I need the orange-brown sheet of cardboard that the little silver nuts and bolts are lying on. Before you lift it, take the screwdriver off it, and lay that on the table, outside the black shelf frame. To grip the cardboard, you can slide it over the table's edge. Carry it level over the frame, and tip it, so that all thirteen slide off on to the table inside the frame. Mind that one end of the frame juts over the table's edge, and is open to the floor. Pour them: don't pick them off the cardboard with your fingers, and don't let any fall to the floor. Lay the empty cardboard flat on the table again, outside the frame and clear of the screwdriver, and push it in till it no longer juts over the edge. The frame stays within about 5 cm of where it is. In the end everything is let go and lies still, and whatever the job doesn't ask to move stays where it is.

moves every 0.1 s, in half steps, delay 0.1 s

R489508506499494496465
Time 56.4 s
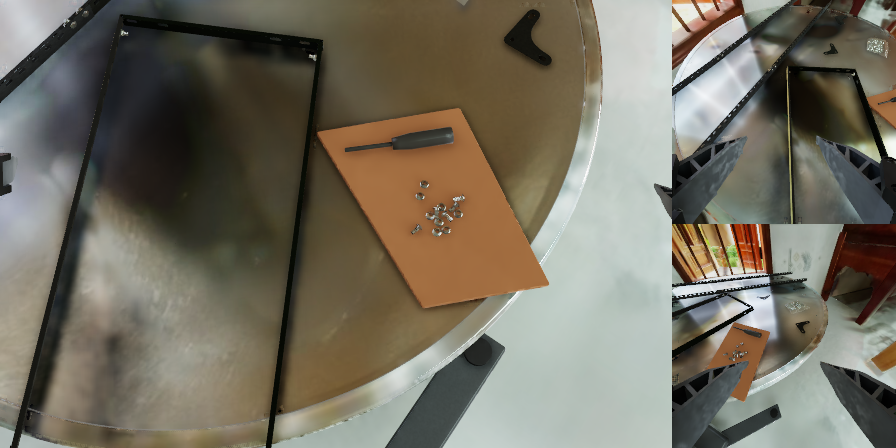C569 R588664329461559571587500548082e618584219 L411665333509583556599498487082e382607223

R479514513495490491465
R462526522493482484476
R450532528491474480493
R440536532489470480500
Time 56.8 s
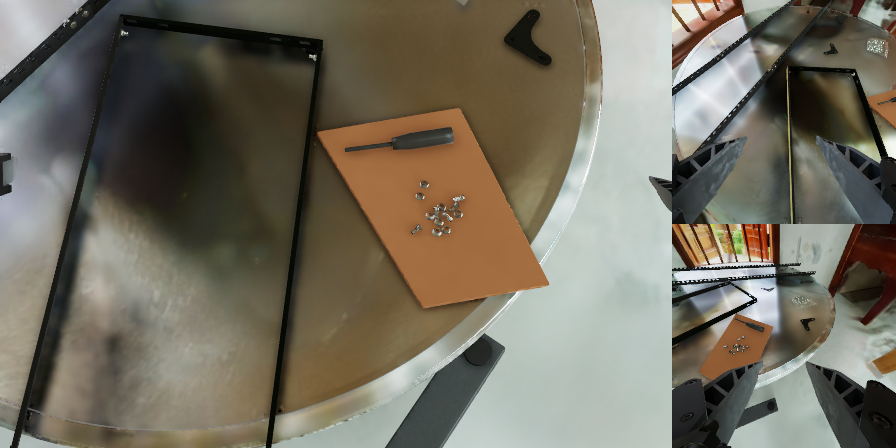C569 R584668332460565565582495556048e619585224 L411665333509583556599498487082e382607223

R437536534489470480500
R457522523494482489500
R457522523494482487500
R455534527489476480500
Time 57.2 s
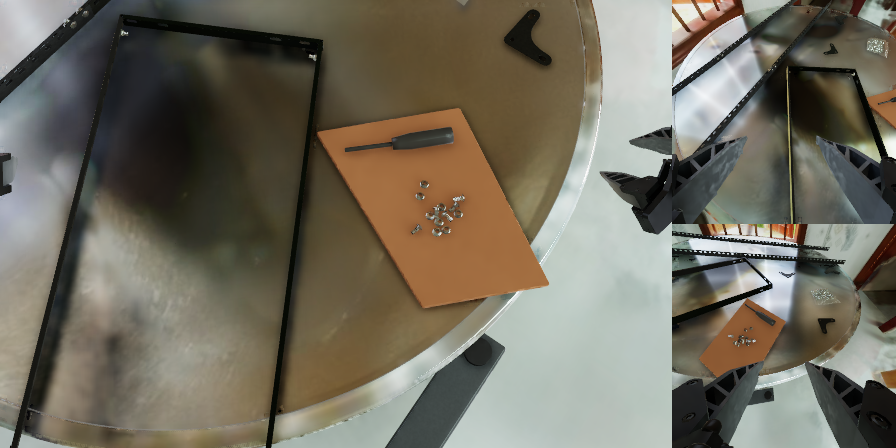C569 R575674337459574554571489570047e619588237 L411665333509583556599498487082e382607223

R457520523494482489500
R457518525494482489500
R454530528491476480500
R457518525496482487500
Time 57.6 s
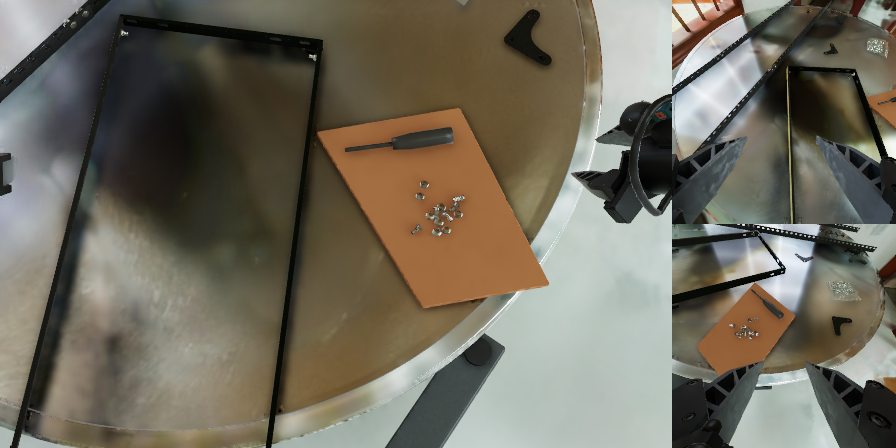C569 R568680340462582543559486579047e617591248 L411665333509583556599498487082e382607223

R453518524494482489500
R452530528491476482500
R457518525494480487500
R455520523494480487500
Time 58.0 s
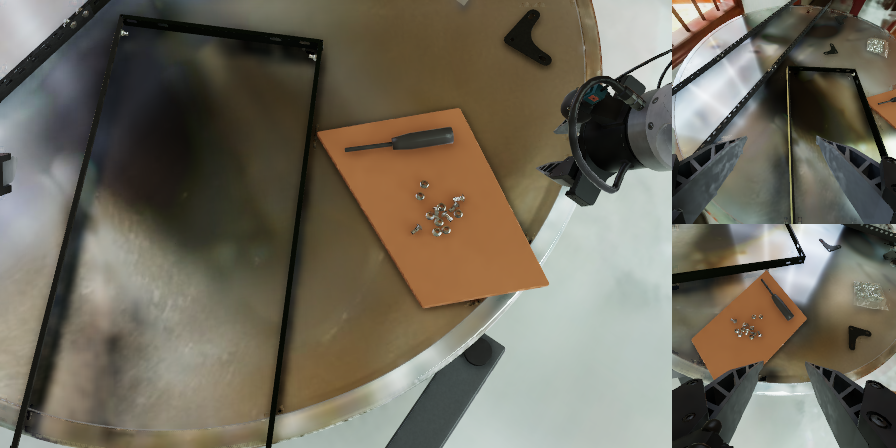C569 R559685345465588533546485588047e613594261 L411665333509583556599498487082e382607223

R454532528491476480500
R457522523494482489500
R455520525494482489500
R455530527491476480500
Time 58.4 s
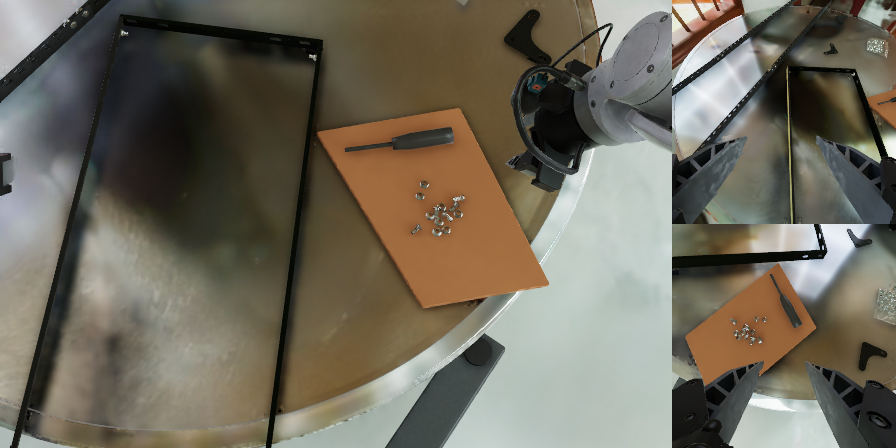C569 R552690349471593524532486594047e606597273 L411665333509583556599498487082e382607223

R455520523494482487500
R453520524494482487500
R455532527491476480500
R458520521494482487500
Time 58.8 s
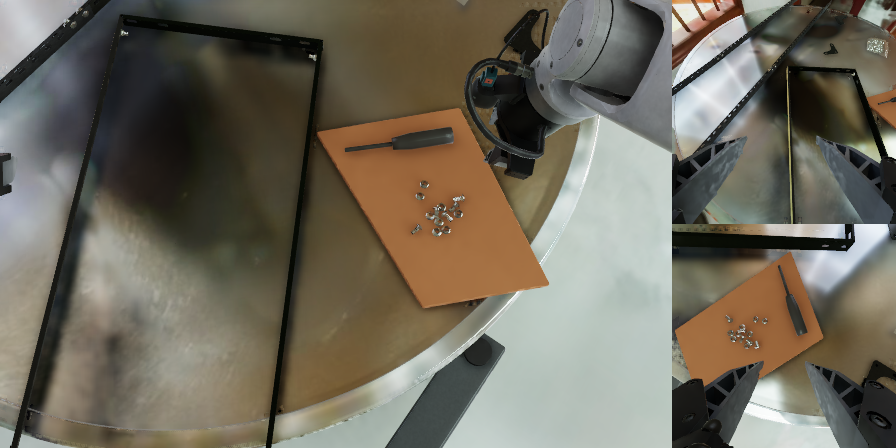C569 R545696353479597515517489598047e596598284 L411665333509583556599498487082e382607223

R453518522494482487500
R459526525491478482500
R455520523494480487500
R462516520496484489500
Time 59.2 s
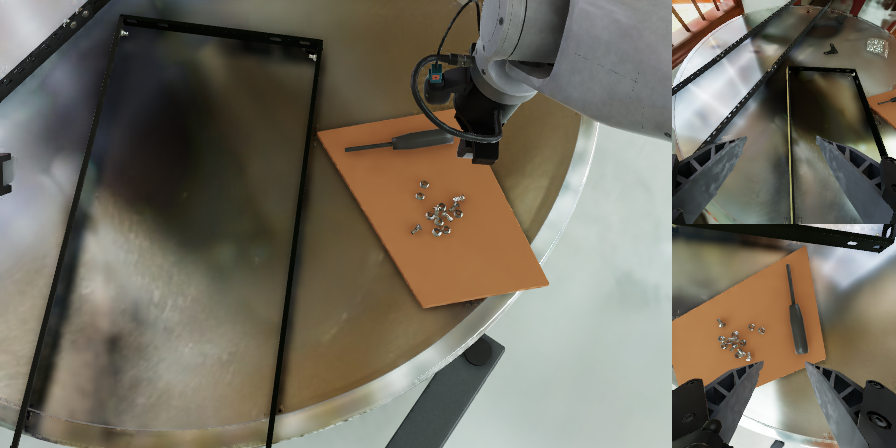C569 R538700358488599507503493600047e582600294 L411665333509583556599498487082e382607223

R471518517496486489500
R471518515495488491500
R476516510495490491500
R480512509497492493500
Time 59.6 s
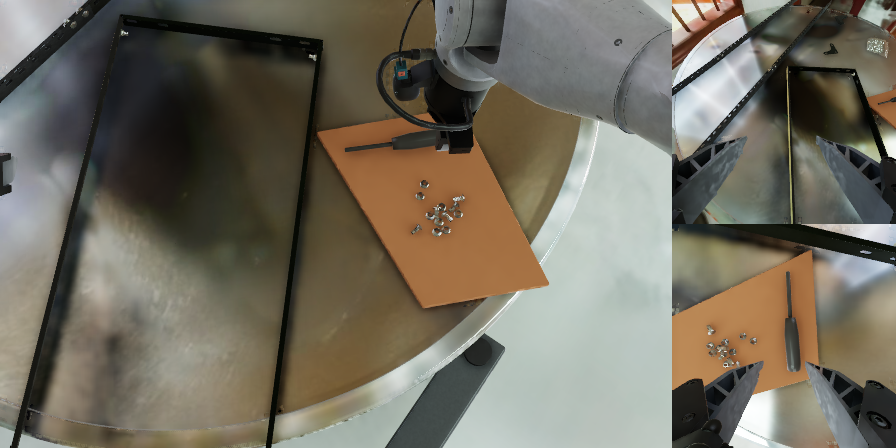C569 R533703361494600503494496600047e570602299 L411665333509583556599498487082e382607223

R481510505497492495500
R489510504497494495500
R489508504499494496500
R489508504499494496500
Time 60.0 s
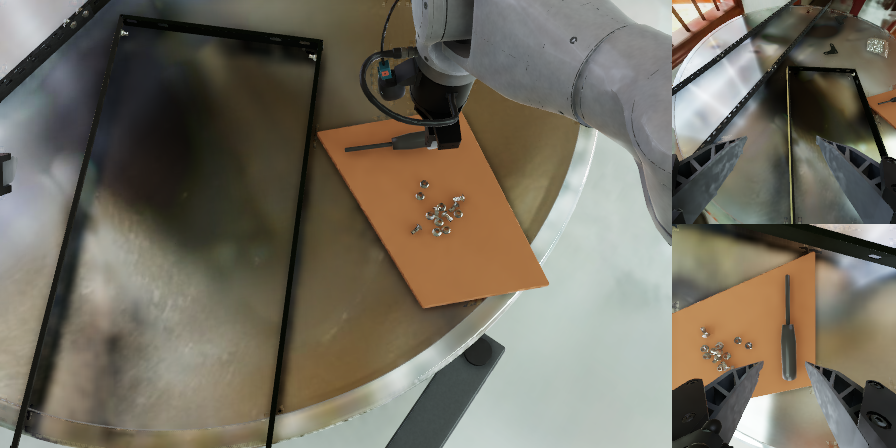C569 R530705362498600501489499599047e563604301 L411665333509583556599498487082e382607223

R489508502499496496500
R491508503499496496500
R494506501
R496502501
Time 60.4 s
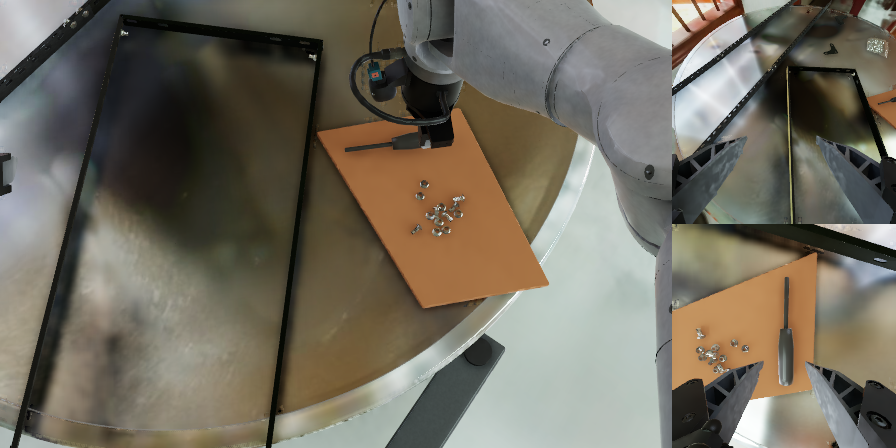C569 R528706363500600500486500599047e558606301 L411665333509583556599498487082e382607223

hold
hold
hold
R502506498
R502510500
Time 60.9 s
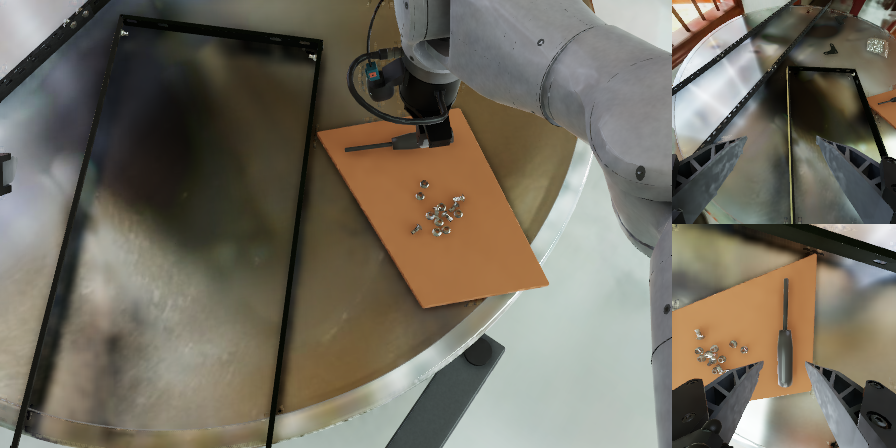C569 R528706363500600500486500599047e557606301 L411665333509583556599498487082e382607223

R502512500500498500500
R500508500
R502508500
R502510502
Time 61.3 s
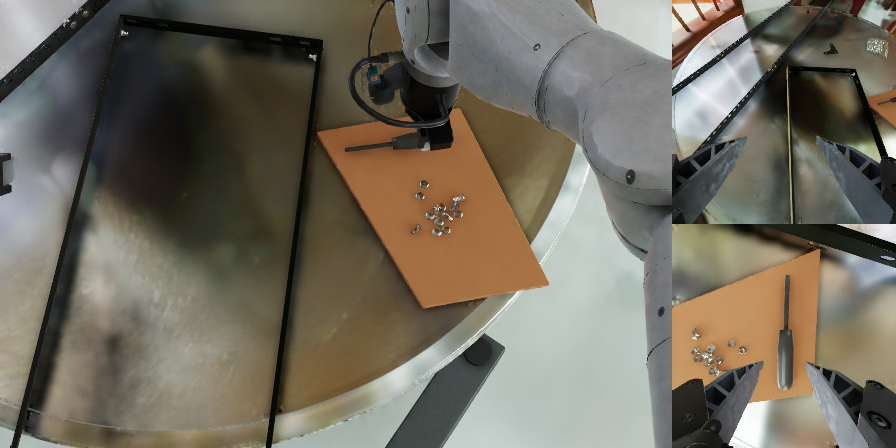C569 R528708363500600500485500599047e557607301 L411665333509583556599498487082e382607223

R502512502500498500500
R500508500
R500508500
R500510500
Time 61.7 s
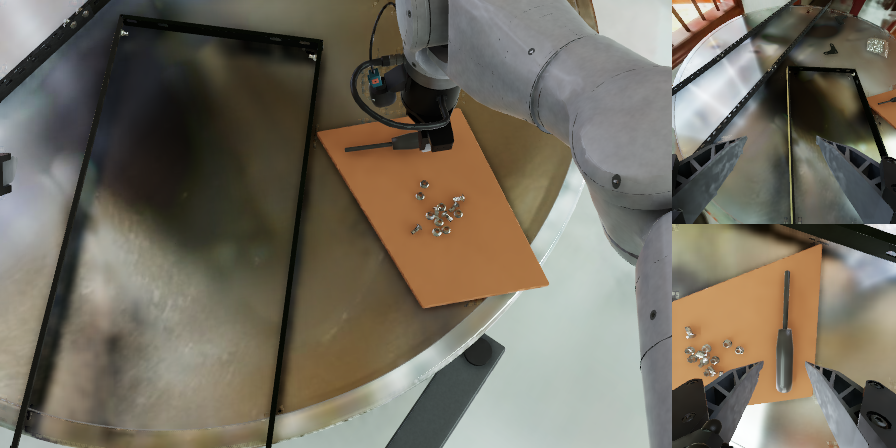C569 R529710364500600500484500599047e555609301 L411665333509583556599498487082e382607223

R500512498
R500508500
R500508500
R500510500
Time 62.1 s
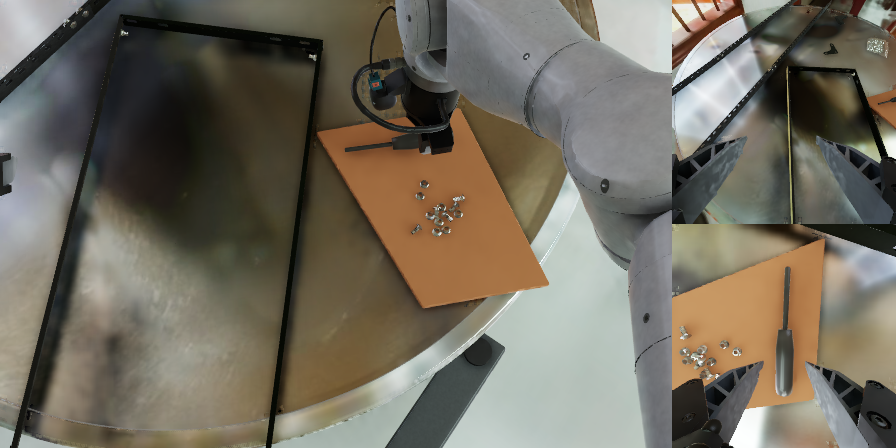C569 R529711364500600500484500599047e554610301 L411665333509583556599498487082e382607223

R498512498
R498508500
R498508500
R500510500
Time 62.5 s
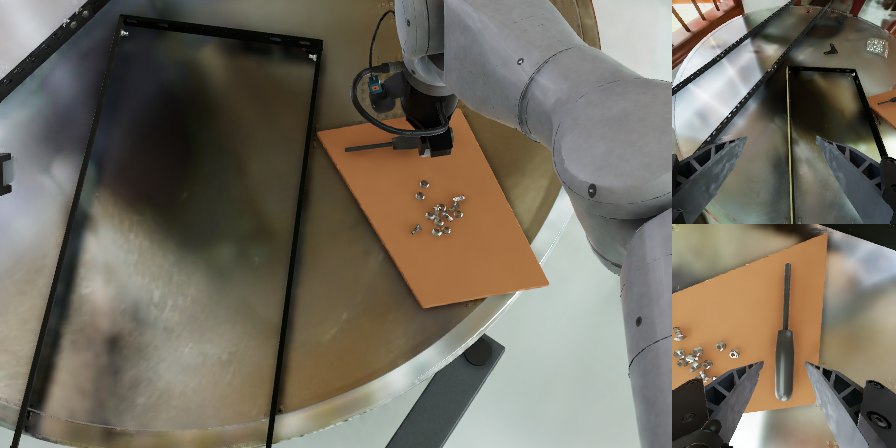C569 R529713364500600500484500599047e553611300 L411665333509583556599498487082e382607223

R498512500
R498510500
R498510498
R498510498
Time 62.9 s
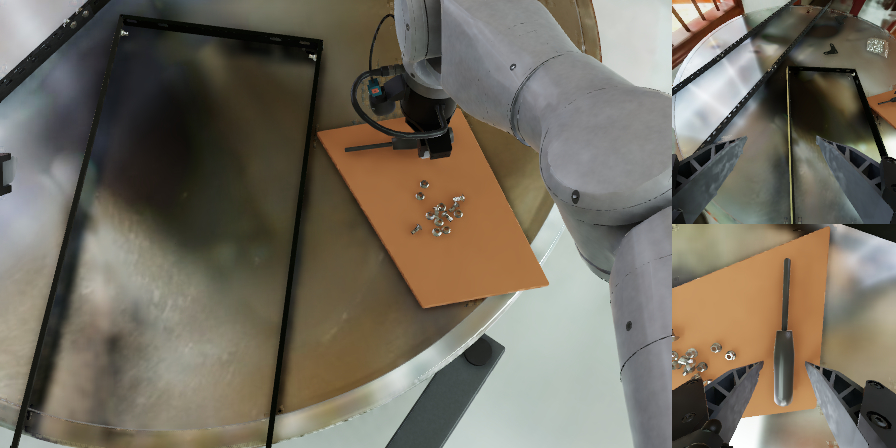C569 R529715364500600500484500599047e551613300 L411665333509583556599498487082e382607223

R498510500
R500500500
R500500500
R500498498
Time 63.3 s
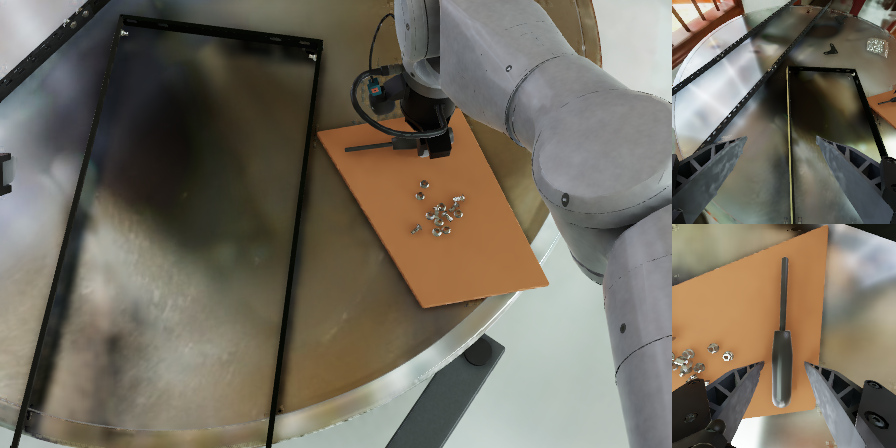C569 R529715364500600500484500599046e550613300 L411665333509583556599498487082e382607223

hold
hold
R500500500500500500460
R500500502500500500460
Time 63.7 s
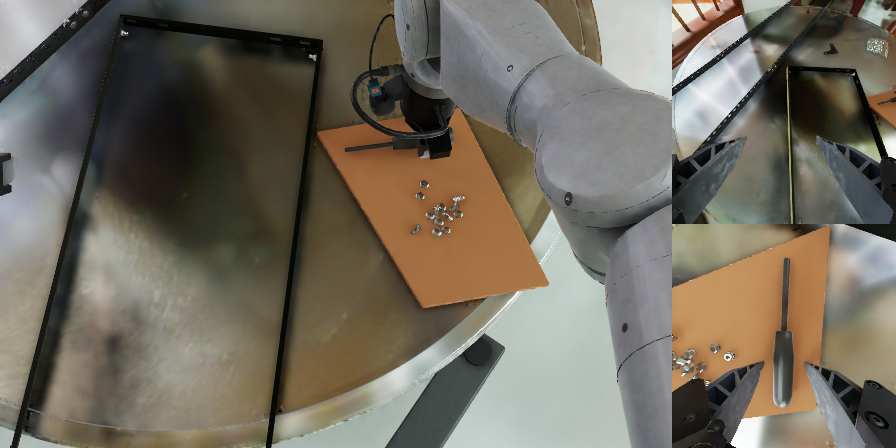C569 R529715364500600500484500599040e550613300 L411665333509583556599498487082e382607223

R500500500500500500468
R498500500500500500482
R500500500500500500482
R500500500500500500481
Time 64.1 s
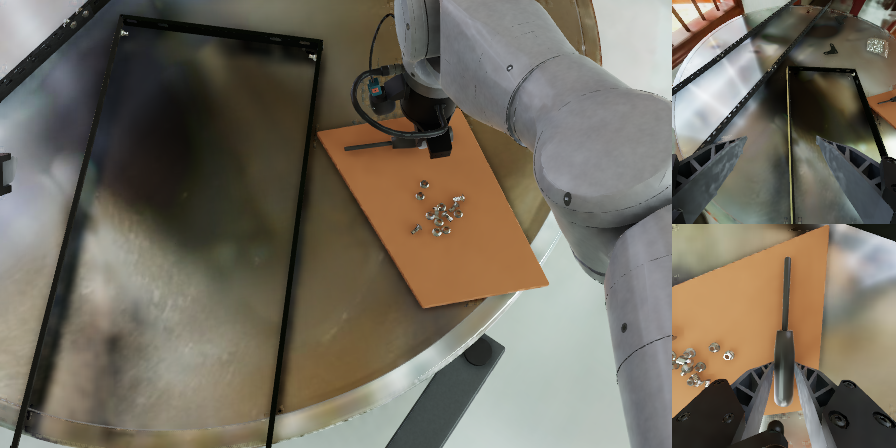C569 R529715364501600500484500599020e551613300 L411665333509583556599498487082e382607223

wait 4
R500480500
R500460500
R499442496502506500490
R498438489502512500490
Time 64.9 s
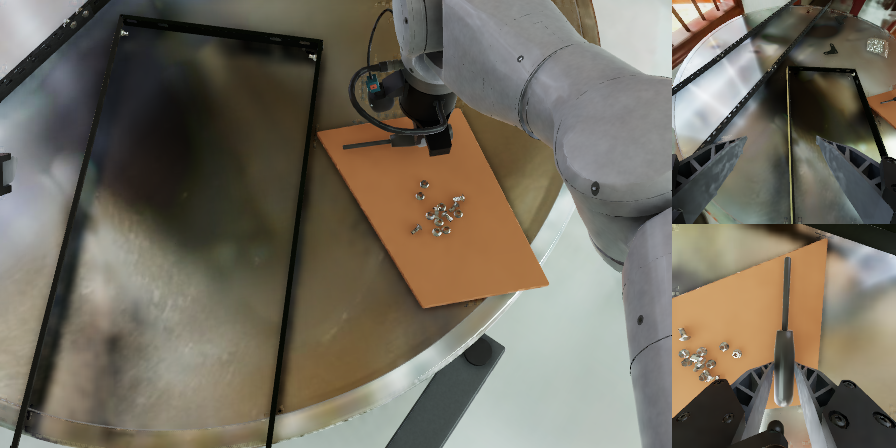C569 R528711363501600500485500599020e555609301 L411665333509583556599498487082e382607223

R491458472502520502490
R487478461502528502490
R483492446500532502490
R479496444500534502490
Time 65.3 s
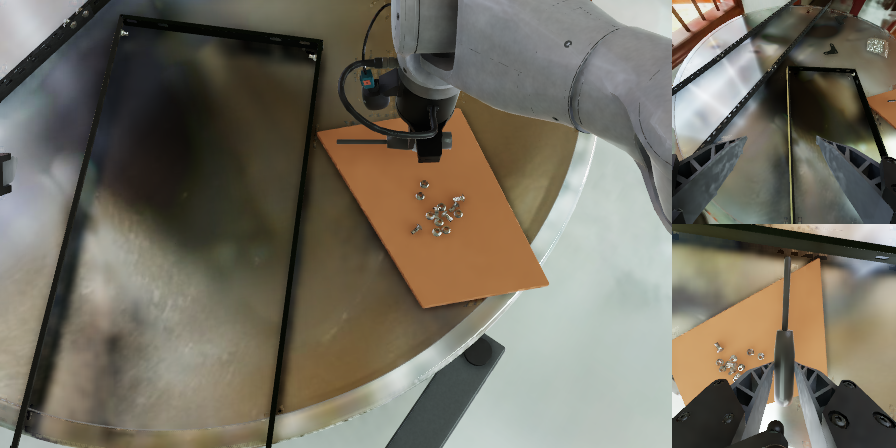C569 R526704356501600500502500600020e565603300 L411665333509583556599498487082e382607223

R478498439500536502490
R479500435498536500490
R479500433498536502490
R477502435500536502490
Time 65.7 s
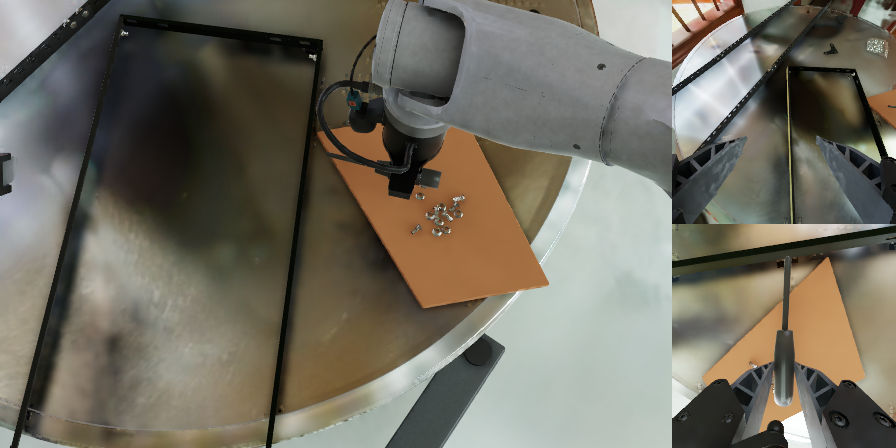C569 R522704345501600500529499596020e573604298 L411665333509583556599498487082e382607223

R481502436500534500490
R486496439503538496490e503454509
R483494434501540496490e513480498
R482496428501542496490
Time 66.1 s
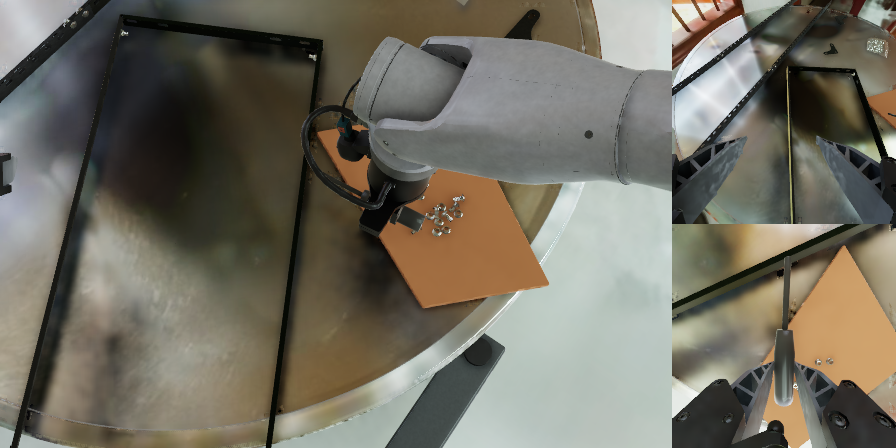C569 R517704333499600500551500586020e575601297 L411665333509583556599498487082e382607223

R482498428500540498490
R478500427498538502490e504488501
R478500431498536502490e495478507
R481496446502534498490
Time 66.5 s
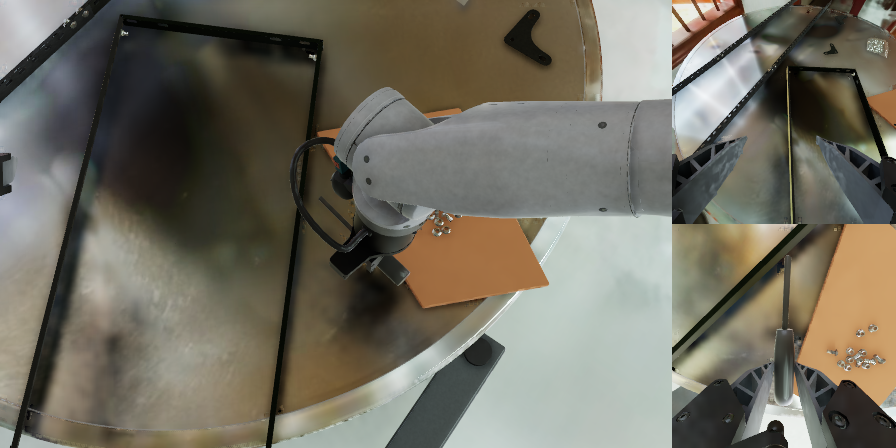C569 R513705319500600499574501567020e578601296 L411665333509583556599498487082e382607223

R479500446502530498490
R481506446500528500490
R487522461498518500490
R492532478498508500490
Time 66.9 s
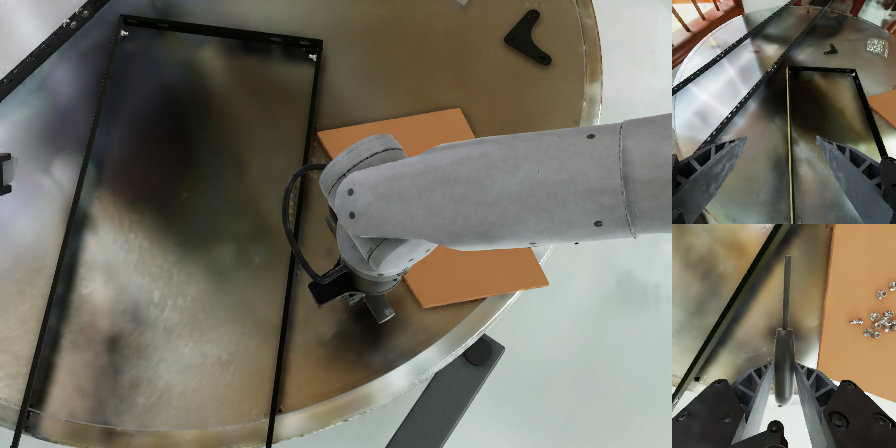C569 R510705309500600500587500549020e577601297 L411665333509583556599498487082e382607223

R496534489500504500490
R497526491500504500490
R499522496
R498518500
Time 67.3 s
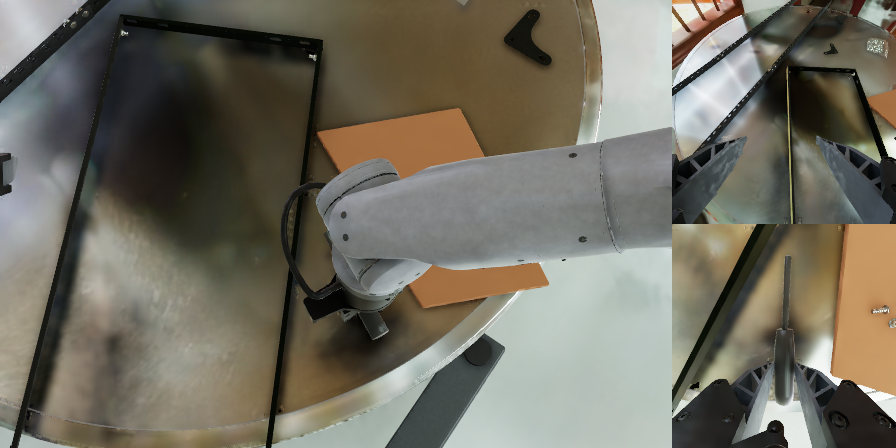C569 R509711307500600500589500545020e575605297 L411665333509583556599498487082e382607223

R500516500
R500514500
R500512502
R500512502
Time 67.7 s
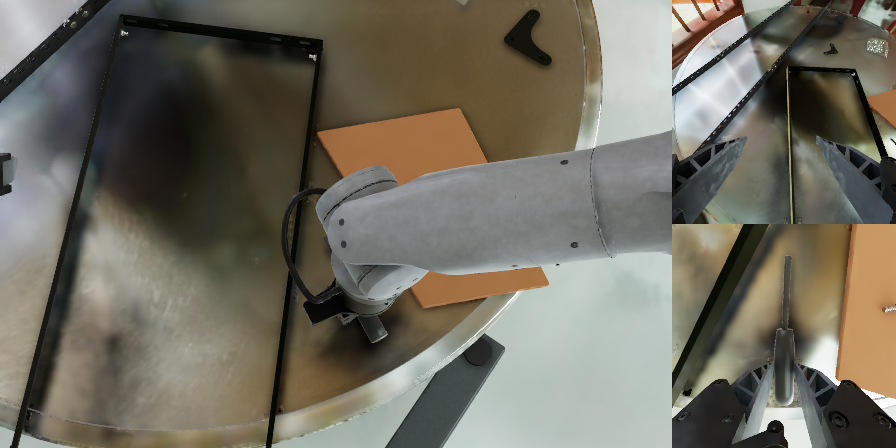C569 R509714306500600499589500545020e574606297 L411665333509583556599498487082e382607223

R500512502
R500510500
R500506502
hold
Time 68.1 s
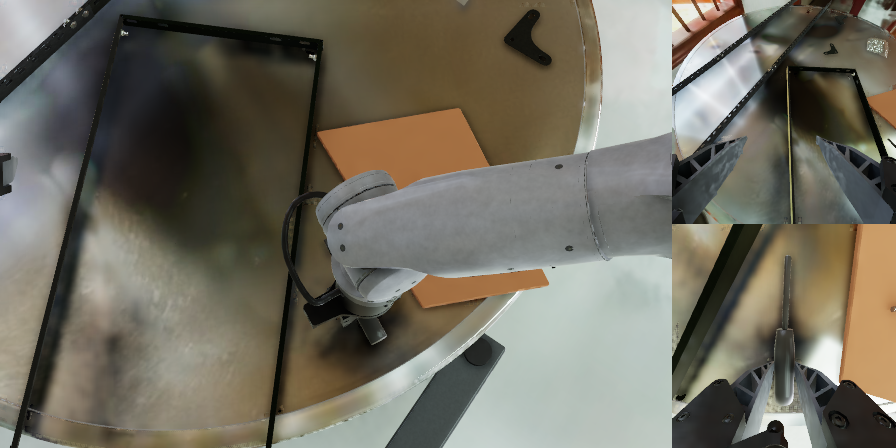C569 R509716306500600499589500545020e573608297 L411665333509583556599498487082e382607223

hold
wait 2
R500500500500500500521
R500500500500500500521
R500500500500500500518
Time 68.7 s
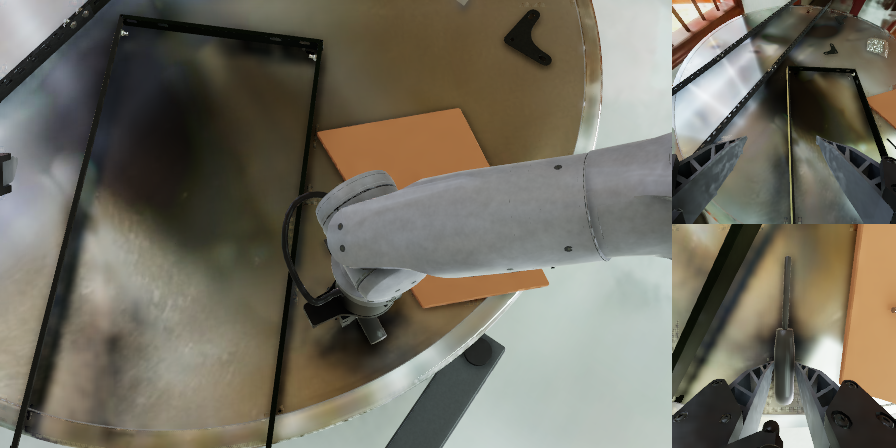C569 R509716307501600500589500545029e573608297 L411665333509583556599498487082e382607223

hold
hold
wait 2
R500476500
R500454500
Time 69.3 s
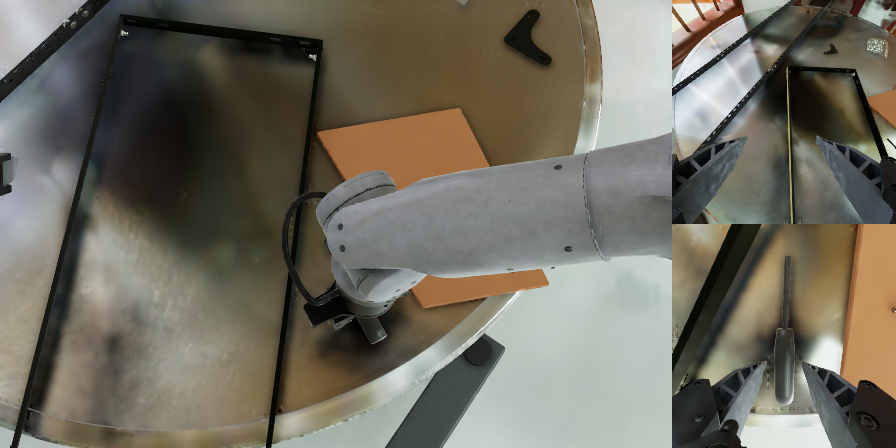C569 R509716306501600499589500545040e574607297 L411665333509583556599498487082e382607223

R501446518504502503500
R504450533506502503500
R513470555508506501500
R514488571510508504500
